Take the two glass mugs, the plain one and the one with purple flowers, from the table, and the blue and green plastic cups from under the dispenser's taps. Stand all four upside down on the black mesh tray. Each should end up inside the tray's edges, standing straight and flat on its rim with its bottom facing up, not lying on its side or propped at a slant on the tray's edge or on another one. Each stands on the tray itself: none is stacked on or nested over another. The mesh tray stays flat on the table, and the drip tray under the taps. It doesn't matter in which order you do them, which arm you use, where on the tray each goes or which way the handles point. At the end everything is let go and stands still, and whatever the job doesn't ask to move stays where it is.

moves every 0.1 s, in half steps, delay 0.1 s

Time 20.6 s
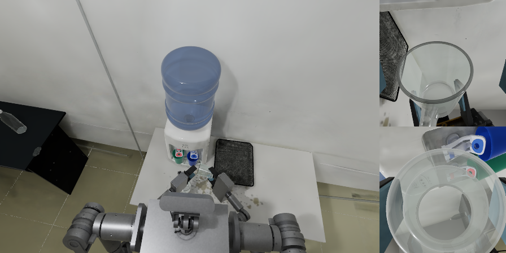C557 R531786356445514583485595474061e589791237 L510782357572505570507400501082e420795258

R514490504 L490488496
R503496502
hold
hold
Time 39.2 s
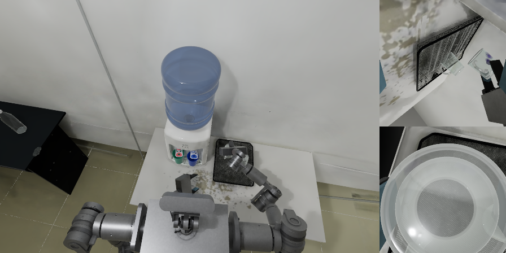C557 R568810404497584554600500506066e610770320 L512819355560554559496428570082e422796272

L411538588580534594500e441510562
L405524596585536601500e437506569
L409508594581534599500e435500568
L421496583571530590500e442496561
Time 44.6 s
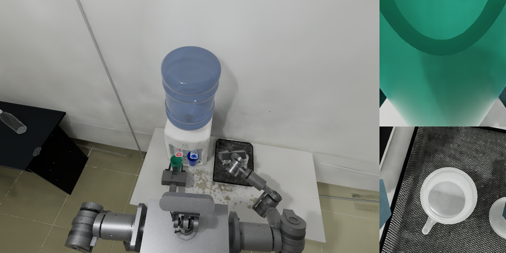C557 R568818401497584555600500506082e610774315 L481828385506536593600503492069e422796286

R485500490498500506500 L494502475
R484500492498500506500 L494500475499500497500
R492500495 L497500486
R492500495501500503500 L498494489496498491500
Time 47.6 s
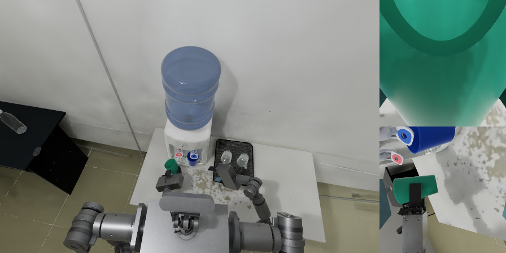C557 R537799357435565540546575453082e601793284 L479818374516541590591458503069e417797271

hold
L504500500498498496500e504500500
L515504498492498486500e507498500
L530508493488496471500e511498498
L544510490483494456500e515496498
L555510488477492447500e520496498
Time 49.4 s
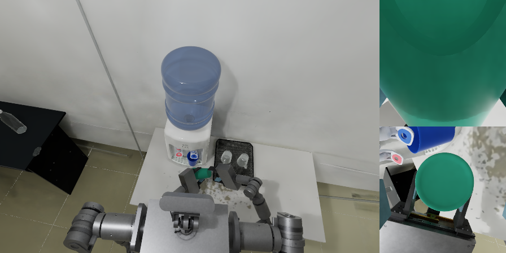C557 R537799357435565540546575453082e601793284 L522812364563540566470434569069e433793270

hold
hold
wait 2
R493504503
R486508508
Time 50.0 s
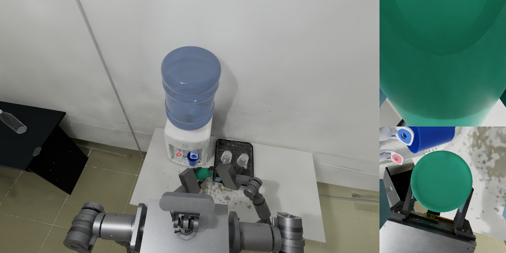C557 R537799358435565540546575453082e600793284 L522811364564540566468436570069e433793270

R482510510
R482510510
R482512510
R483514508
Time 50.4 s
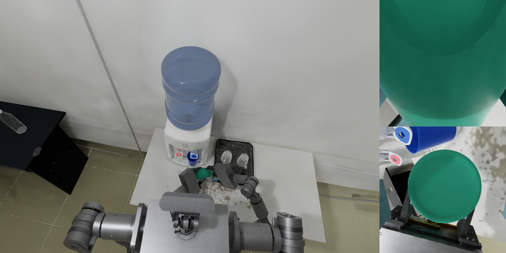C557 R534801359435565540545575452082e598793284 L522811364564540566468436570069e433793270

R485514509
R485514509
R486514508
R486516508
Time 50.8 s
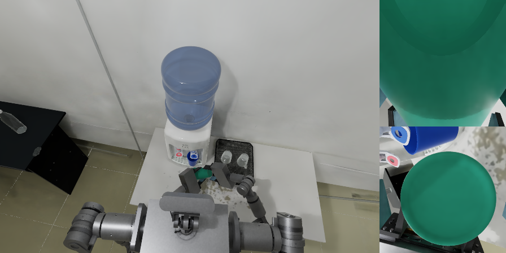C557 R531804361435564540545575452082e596793284 L522811364564540566468436570069e433793270

R492510505500500500494
R497502501500500500494e508498503
R500500500501500498487e510498504
R502500501501500498487
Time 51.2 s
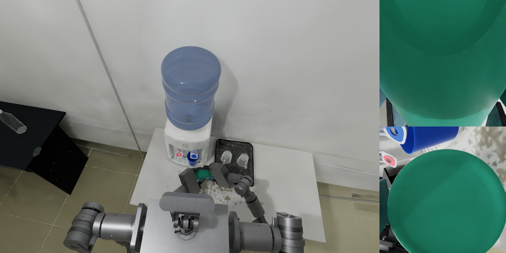C557 R529806362435565540545575452076e596793284 L522811364564540566468436570069e433793270

R500500500500500500487
R500500500500500500487
R500500500500500500487
R500500500500500500487
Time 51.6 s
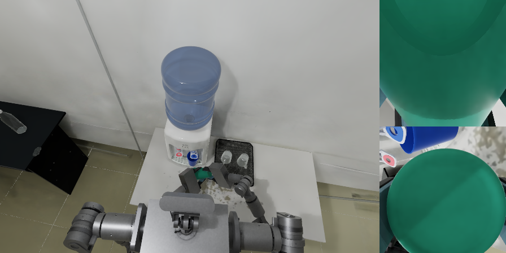C557 R529806362435565540546575452061e596793284 L522811364564540566468436570069e433793270

R500500500500500500494
R500500500500500500494
R500500500500500500494 L500500500500500500514
R500500500500500500504 L500500500500500500513
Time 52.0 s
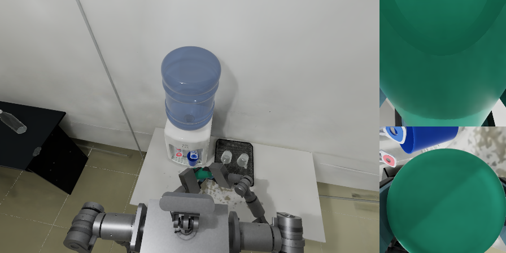C557 R529806362435565540546575452060e596793284 L522811364564540566468436570073e433793270

L500500500500500500506
hold
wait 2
R504502505 L493496496
R511504509 L489494491
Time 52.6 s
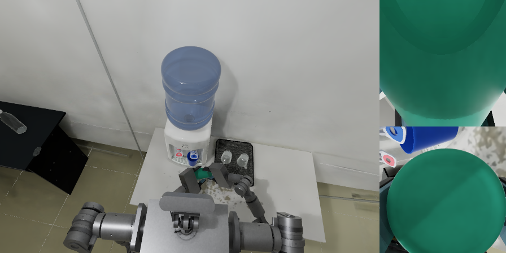C557 R529806362435565540546575452060e596793284 L522811364564540566468436570082e433793270

R512506510 L488496490
R512506510 L488496490e498498480
R514496511 L489486491e505496482
R516488515 L493478493
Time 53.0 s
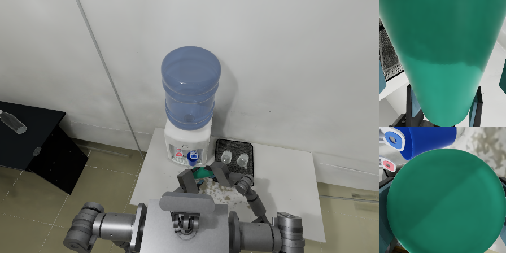C557 R531807364435565540545575452060e598793286 L519810362564540566469436570082e432793268

R518484516 L496476495
R518484516 L496474495
R516484515 L494474494
R516484515 L494474494
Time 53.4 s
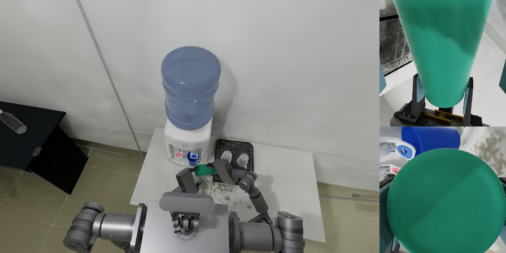C557 R534804367435564540545575452060e600792289 L518805361564540566468436570082e432793267

R511490509 L498486496
R503496502 L500496500
hold
hold
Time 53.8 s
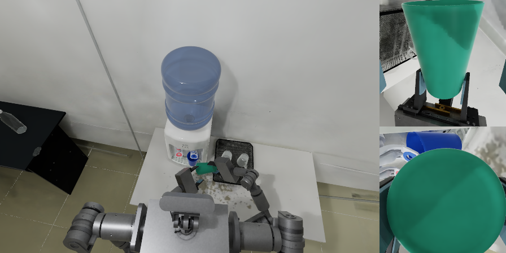C557 R536802369435564540545575452060e603790292 L518802360564540566468436570082e432793267

R514510500503494488500e514494511
R561532501511476457500e547476537
R625550504516460420500e583452563
R689548512514456400500e605430574
R725526515507460396500e606418565
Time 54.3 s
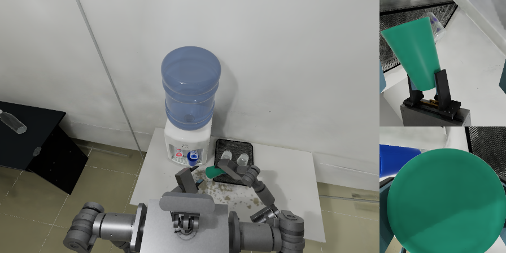C557 R556810369459584534581551471060e613784300 L518802360564540566468436570082e432793267

R716500512500472410500e588422549
R645488507498484444500e555448526
R559492504498496480500e522478510
R511498502
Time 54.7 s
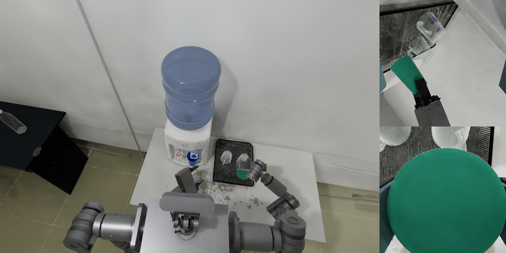C557 R592811371502595531599502487060e629771308 L518802360564540566468436570082e432793267

hold
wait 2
L498504503509504508500e493504507
L495518516533514533500e476512527
L488534530563526561500e452520553
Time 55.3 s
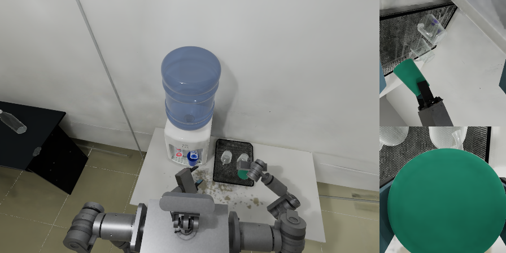C557 R593811371503595531599501488060e630771309 L517803360564540566470434569082e431793267

L479544544585538583500e433522576
L470552554597546600500e419518593
L459558564602548608500e414508604
L447562568599548606500e413496603
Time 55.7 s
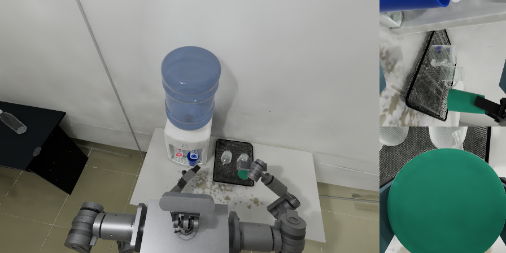C557 R593811371503595531599501488060e630771309 L512813370559534573544410506082e416797284

L441562567586542595500e422486593
L445552557565532577500e439484573
L462532537538520548500e464486546
L486510515514506516500e486494517
